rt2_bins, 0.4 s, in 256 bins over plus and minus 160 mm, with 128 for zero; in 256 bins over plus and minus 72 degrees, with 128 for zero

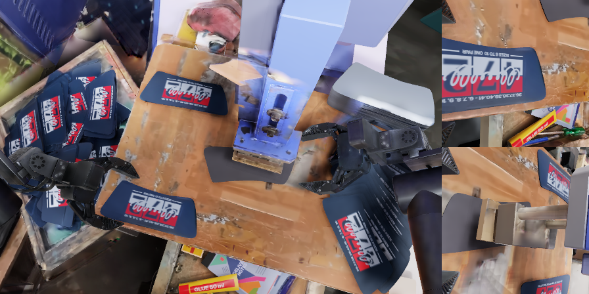R 435 -88 39, -14 78 -61, 98 18 0, 103. L 269 253 8, -2 -64 -77, -100 2 0, 103. Camera 171 25 841, 31 7 -95, 23 -97 0

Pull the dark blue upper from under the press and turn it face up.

0 123 148 110 128 128 128 0 129 114 153 129 93 119 0
